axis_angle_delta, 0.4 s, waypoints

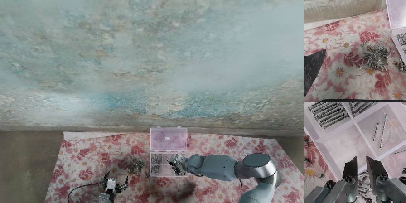R 403 -107 61, 15 31 -94, 90 -44 0, 14. L 310 204 226, 82 -14 -56, -16 -99 0, 101. Camera 73 21 1469, 49 2 -87, 6 -100 1

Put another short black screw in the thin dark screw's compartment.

right position: -7.4 7.1 -1.0; rotation: 0.39 -0.11 0.91 11.6; gripper: 1.5
